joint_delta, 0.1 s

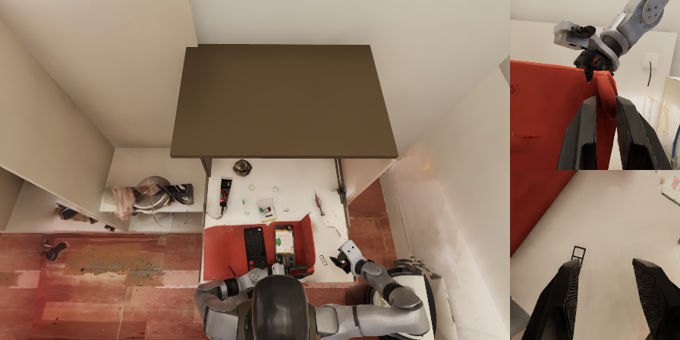R joints 5 -117 49 -20 81 -21 22, 193 -238 58, 47 45 -76, 61 -78 -8, 39. L joints -27 26 -75 3 -33 -37 -16, 134 -123 108, 10 -95 29, -99 -7 8, 12. Camera 56 59 1055, 43 -1 -90, -1 -100 1

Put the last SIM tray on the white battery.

R528518527488440420448497 L499504496502503507499488
